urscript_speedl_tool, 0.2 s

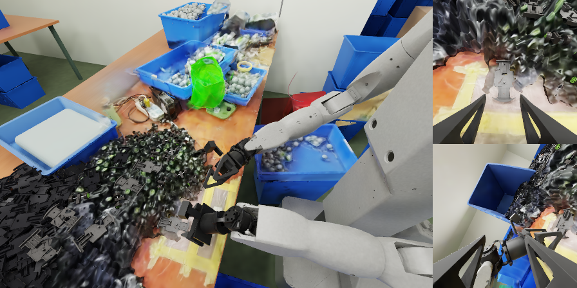R -16 504 304, -61 -19 -77, -42 90 11, 72. L -96 640 221, -74 65 18, 23 -1 97, 63. Camera 676, 0 74 67, 100 0 0

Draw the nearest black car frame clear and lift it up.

speedl(in_tool([-0.024, 0.013, -0.004, 0.09, 0.08, 0.05]), a=5) # right
rq_move(50) # right
speedl(in_tool([0.001, -0.002, -0.001, 0.00, 0.00, 0.00]), a=5) # left
rq_move(73) # left
